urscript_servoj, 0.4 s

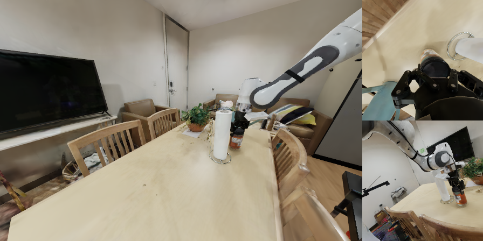R joints -41 40 29 -108 -29 143 24, 621 -133 98, 3 0 -100, 32 95 1, 74. Camera 370 512 438, 74 -56 -37, -60 -80 -1
servoj([-0.7108, 0.6919, 0.5116, -1.8935, -0.5131, 2.4948, 0.4115])
rq_move(40)

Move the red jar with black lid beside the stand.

servoj([-0.6926, 0.6976, 0.4885, -1.8956, -0.5450, 2.5349, 0.4275])
rq_move(157)
